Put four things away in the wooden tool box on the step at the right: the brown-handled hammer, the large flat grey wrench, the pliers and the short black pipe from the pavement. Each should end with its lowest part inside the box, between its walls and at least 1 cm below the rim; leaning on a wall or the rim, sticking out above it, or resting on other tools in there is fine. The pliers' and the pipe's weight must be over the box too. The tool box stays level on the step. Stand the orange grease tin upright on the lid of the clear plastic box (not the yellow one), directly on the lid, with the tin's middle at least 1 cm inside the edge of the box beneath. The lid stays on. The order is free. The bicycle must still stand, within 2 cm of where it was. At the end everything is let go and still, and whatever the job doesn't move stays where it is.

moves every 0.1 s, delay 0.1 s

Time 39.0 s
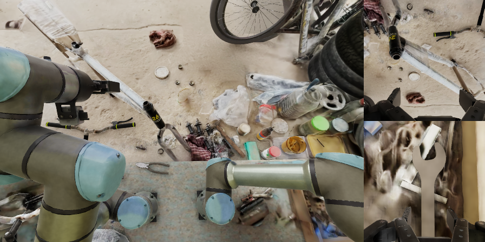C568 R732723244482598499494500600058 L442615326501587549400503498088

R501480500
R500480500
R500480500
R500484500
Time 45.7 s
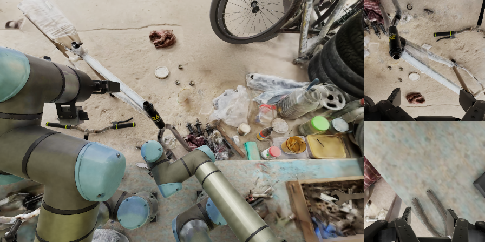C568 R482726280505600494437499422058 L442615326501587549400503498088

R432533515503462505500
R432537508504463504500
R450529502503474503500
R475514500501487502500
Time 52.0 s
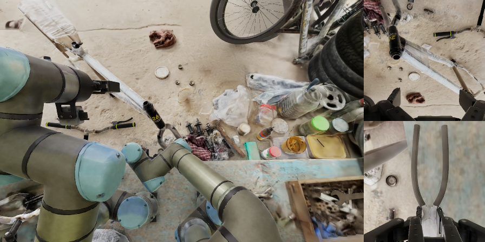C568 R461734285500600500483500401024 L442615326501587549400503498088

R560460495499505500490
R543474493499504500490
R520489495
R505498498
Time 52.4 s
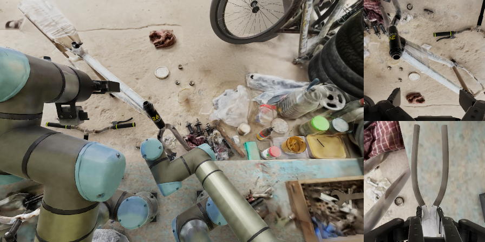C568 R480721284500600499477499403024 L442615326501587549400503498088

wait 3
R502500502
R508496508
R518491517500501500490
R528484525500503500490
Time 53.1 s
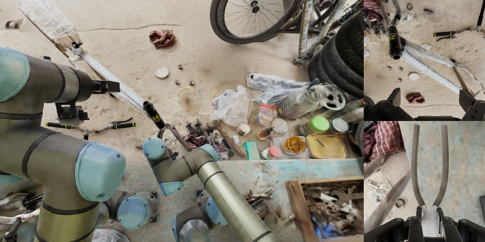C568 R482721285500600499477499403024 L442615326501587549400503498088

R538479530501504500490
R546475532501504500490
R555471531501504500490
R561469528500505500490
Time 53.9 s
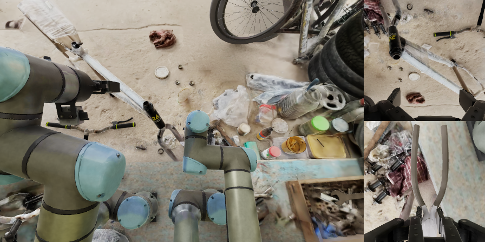C568 R520702302500600499466499406024 L442615326501587549400503498088

R559471492500505499490
R552473487500505499490
R544475484500504499490
R536479483501504500490
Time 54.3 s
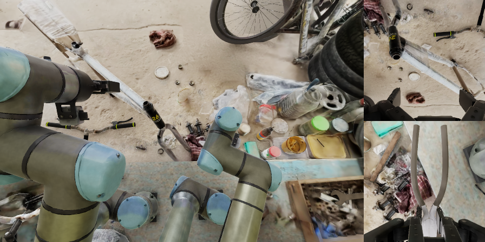C568 R541692299500600498460498408024 L442615326501587549400503498088

R528483484501503500490
R519488487501503500490
R511492492
R505496497
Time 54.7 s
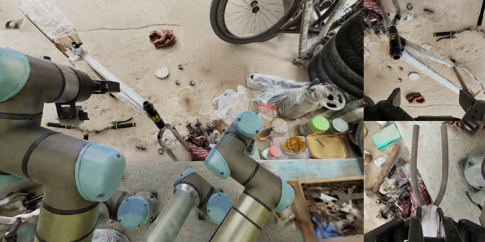C568 R550687293500600499456499410024 L442615326501587549400503498088

R501498500
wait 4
R506498503500501500490
R521497509500506500490
R544497517500513500490
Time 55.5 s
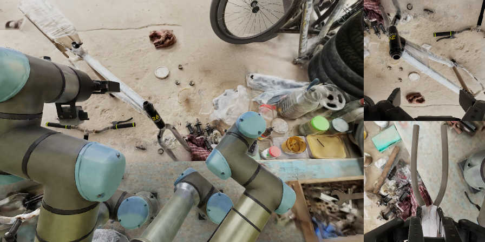C568 R552686293500600499455499411024 L442615326501587549400503498088

R569497522500520500490
R593499522500525500490
R615503514500529500490
R633510499500532500490
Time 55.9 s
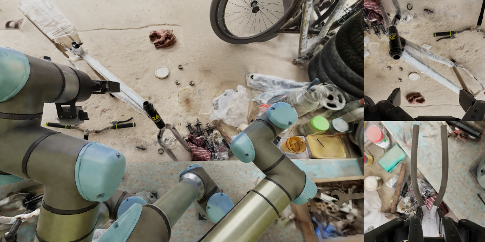C568 R578685300500600499434499425024 L442615326501587549400503498088

R645517478500535500490
R650525455500536500490
R595519464500523500490
R590524450500522500490
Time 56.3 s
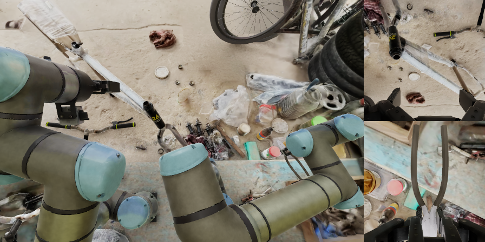C568 R629691291500600499409499458024 L442615326501587549400503498088

R592530433500525500490
R583527438500522500490
R567528435500520500490
R561531427500519499490
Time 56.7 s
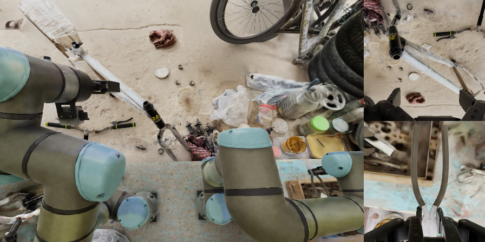C568 R658701271500600500401499484024 L442615326501587549400503498088

R572540404500524500490
R548533423500518500490
R527521451500511500490
R511510478500505500490
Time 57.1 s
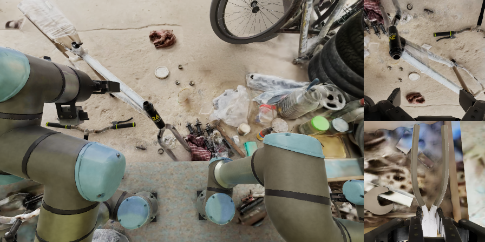C568 R678712242500600500400500509024 L442615326501587549400503498088

R503502495
hold
hold
hold
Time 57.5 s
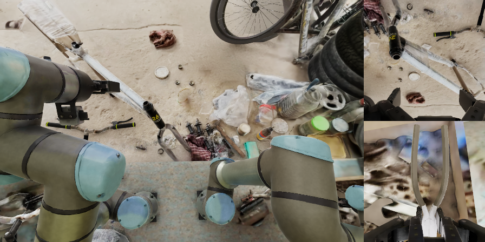C568 R680714239500600500401500511024 L442615326501587549400503498088

R499507500
R499513500
R499517500
R500515500
R500514500
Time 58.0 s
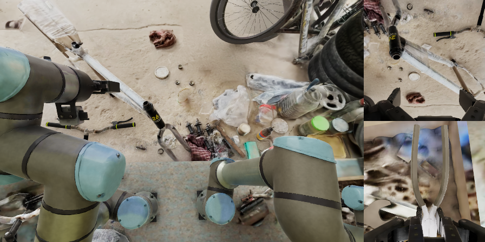C568 R680718239500600500401500511024 L442615326501587549400503498088

R500513500
R499511500
R499510500
R499509500
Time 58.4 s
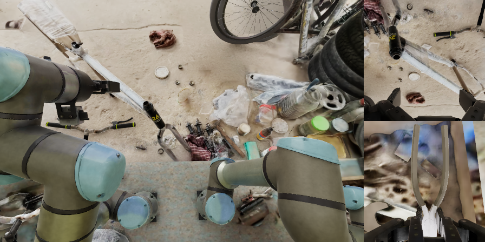C568 R680722239500600500401500511024 L442615326501587549400503498088

R500509500
R500508500
R499508500
R499507500
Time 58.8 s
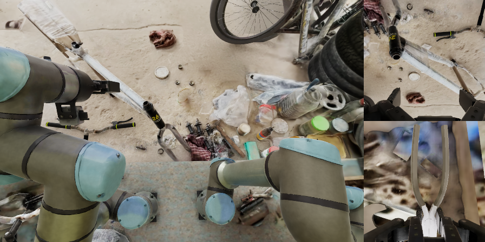C568 R680725239500600500401500511024 L442615326501587549400503498088

R499506500
R500505500
R499505500
R499505500
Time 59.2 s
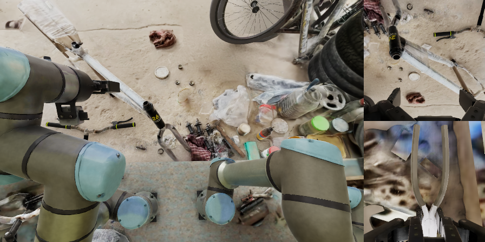C568 R680727239500600500401500511024 L442615326501587549400503498088

R499505500
R500504500
R500504500
R499504500
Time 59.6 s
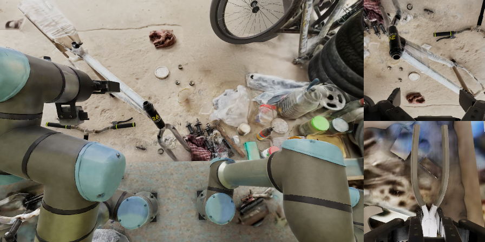C568 R680728239500600500401500511024 L442615326501587549400503498088

R499504500
R499503500
R500503500
R499504500
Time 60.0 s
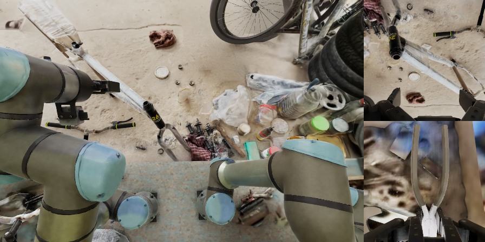C568 R680729239500600500401500511024 L442615326501587549400503498088

R499504500
R499504500
R500503500
R500503500
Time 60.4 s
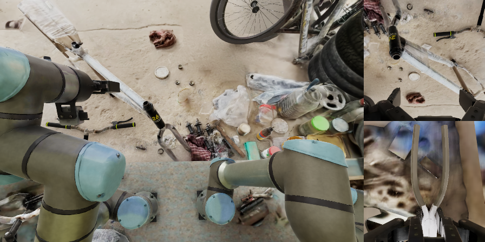C568 R680730239500600500401500511024 L442615326501587549400503498088

R499502500
hold
hold
hold
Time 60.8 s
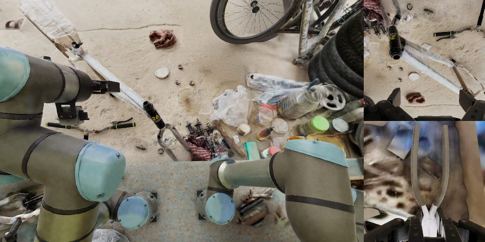C568 R680731239500600500401500511024 L442615326501587549400503498088

hold
R500500500500500500526
R500499500500500500526
R500499500500500500526
R500498500500500500519
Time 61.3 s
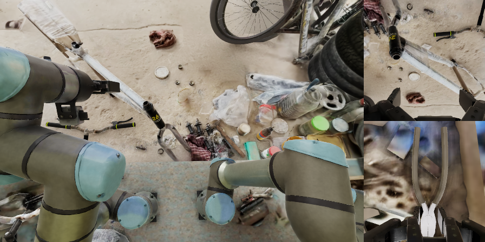C568 R680731239500600500401500511037 L442615326501587549400503498088

R500492500500500500507
R501486500
R501482500
R501482500
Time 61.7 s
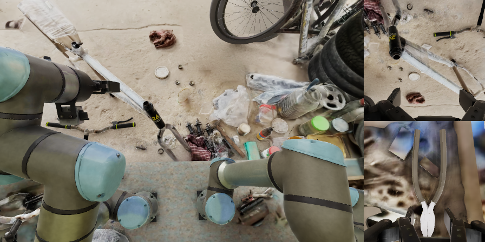C568 R680728239499600500401499511050 L442615326501587549400503498088

R500482500
R501487500
R500487500
R501486500
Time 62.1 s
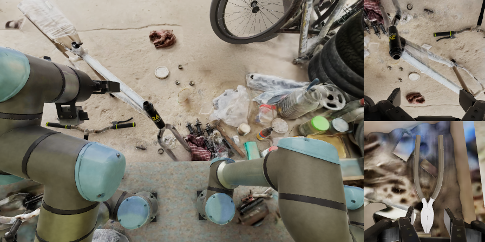C568 R680723239499600500401499511050 L442615326501587549400503498088

R501482500
R501482500
R500482500
R500486500
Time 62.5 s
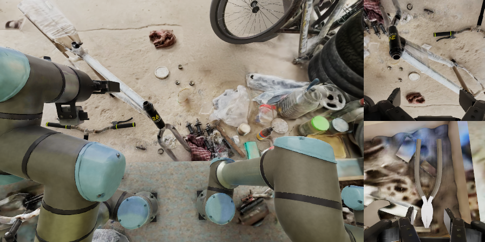C568 R680717239499600500401499511050 L442615326501587549400503498088

R500493500
R501498500
hold
hold
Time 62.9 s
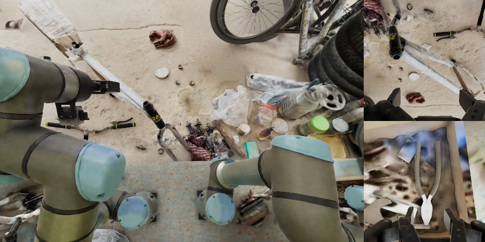C568 R680715239499600500401500511050 L442615326501587549400503498088

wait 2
R498498505
R491495518500499500500
R480490537500497500500
R467486557499495501500
R454482571498493502500
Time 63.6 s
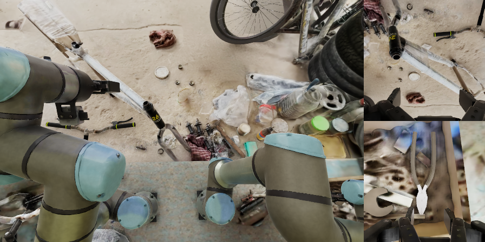C568 R676712247499600500400500509050 L442615326501587549400503498088

R439480581498491502500
R424479584498490502500
R409479583497489501500
R396481576496489501500
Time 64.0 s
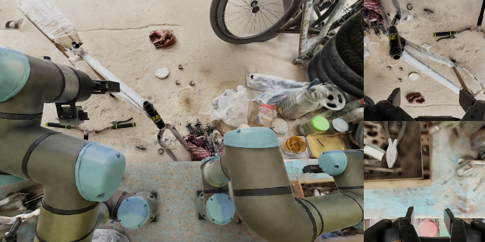C568 R653705277497600497400497498050 L442615326501587549400503498088

R386483565496488500500
R380486551496488500500
R377489535496487500500
R379493518496487499500
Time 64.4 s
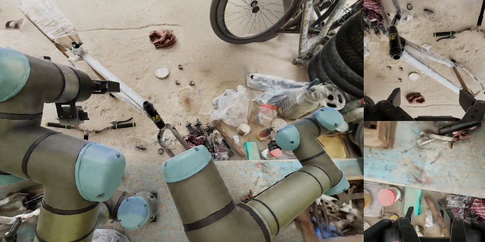C568 R612699300498600492402496483050 L442615326501587549400503498088

R384496503496487499500
R393499490496488498500
R404502480496488498500
R417505472497489497500
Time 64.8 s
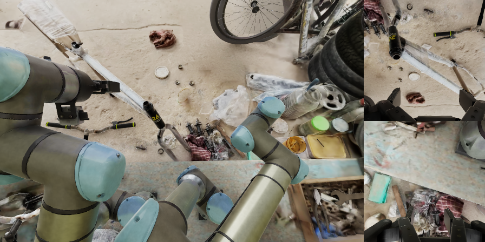C568 R571697302501599487405497468050 L442615326501587549400503498088

R431506468498490497500
R445507468498492497500
R459507472498493498500
R471506477499495498500
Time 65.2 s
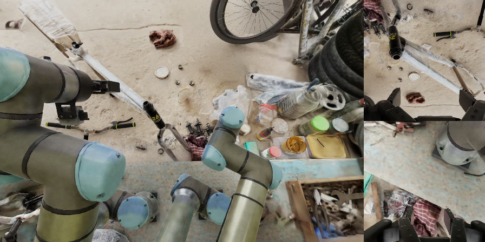C568 R547699291506599484410499456050 L442615326501587549400503498088

R483504485500497499500
R493502493
R498501498
hold
